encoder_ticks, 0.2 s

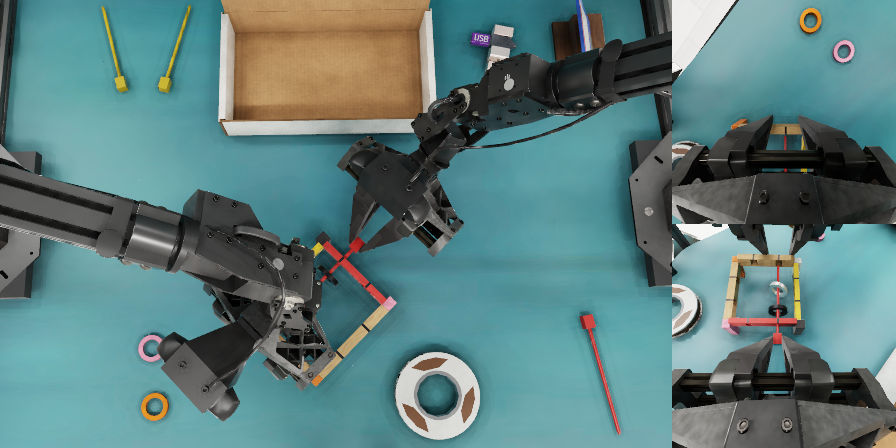R joints -14 19 34 82 40 -126, -31 -29 44, -53 54 -66, 72 70 0, 11. L joints -14 24 6 -18 71 130, -148 93 49, -24 24 -94, 72 70 0, 37. Camera -166 4 766, 21 0 -98, -2 -100 0
1889,2260,2435,2986,2502,614,11,1893,2326,2121,1845,2854,3530,37

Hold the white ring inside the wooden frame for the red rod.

1904,2270,2418,2988,2494,628,0,1893,2327,2122,1845,2854,3530,36
